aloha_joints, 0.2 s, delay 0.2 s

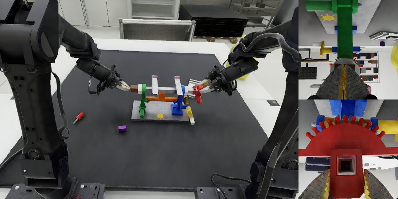R joints -6 115 84 -67 -51 77, 362 -177 147, 2 78 -62, -100 -1 -4, 28. L joints 2 114 77 -52 55 -91, 361 127 132, 1 -82 -57, 100 1 0, 0. Camera -155 38 522, 76 -1 -65, 2 -100 4
[0.043, 1.984, 1.342, -0.913, 0.956, -1.594, 0.00, -0.106, 2.004, 1.467, -1.174, -0.895, 1.348, 0.31]

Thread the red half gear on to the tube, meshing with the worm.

[0.043, 1.984, 1.342, -0.913, 0.956, -1.594, 0.00, -0.100, 1.999, 1.462, -1.164, -0.896, 1.364, 0.00]
